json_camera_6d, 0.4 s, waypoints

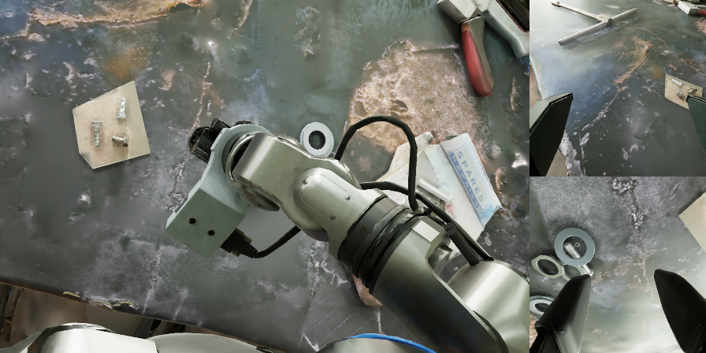R -47 -20 687, -32 -5 95, -79 -54 -30, 46. L -282 -63 508, 54 -60 59, 65 74 16, 82. Camera 705, 39 -9 -92
{"right": {"position": [-0.047, -0.020, 0.687], "rotation": [-0.522, 0.843, -0.132, -0.791, -0.536, -0.296], "gripper": 0.046}, "left": {"position": [-0.282, -0.063, 0.508], "rotation": [0.535, -0.302, -0.789, 0.651, 0.743, 0.157], "gripper": 0.082}}

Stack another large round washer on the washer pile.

{"right": {"position": [-0.020, 0.005, 0.710], "rotation": [-0.617, 0.773, -0.151, -0.736, -0.634, -0.236], "gripper": 0.046}, "left": {"position": [-0.282, -0.063, 0.508], "rotation": [0.535, -0.301, -0.790, 0.649, 0.745, 0.156], "gripper": 0.082}}
